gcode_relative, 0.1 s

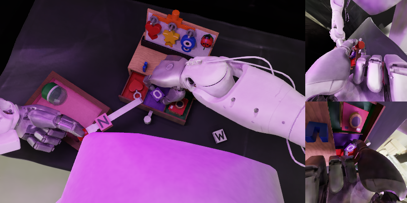R 410 55 57, -13 11 -99, -65 -76 1, 31, tips -49 -75 199, -46 -116 198, -26 -77 97, -6 -78 92, 12 -86 82. L 237 205 171, -20 -98 0, 1 0 -100, 18, tips -45 83 193, -43 113 194, -27 81 95, -5 83 90, 13 89 80. Camera 174 24 794, 27 6 -96, 21 -98 0

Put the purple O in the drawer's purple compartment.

T1 G91 G1 X0.0 Y-0.1 Z-1.4 A0.0 B0.0 C0.0 S0.0
T2 G91 G1 X0.0 Y0.0 Z0.0 A0.0 B0.0 C0.0 S0.0
